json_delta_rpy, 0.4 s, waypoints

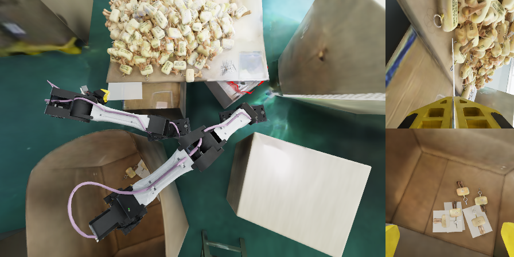R -303 384 264, -33 61 -73, 88 47 0, 93. L 261 485 112, 65 -61 -46, 34 -30 89, 1. Camera -115 23 866, 14 5 -99, -16 -98 -8

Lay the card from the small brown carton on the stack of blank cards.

{"right": {"position": {"x": 0.0, "y": 0.1, "z": -0.1}, "grip": 1.00}, "left": {"position": {"x": 38.8, "y": -121.2, "z": 33.8}, "rotation": {"roll": -1.6, "pitch": 9.9, "yaw": -7.4}, "grip": 0.00}}
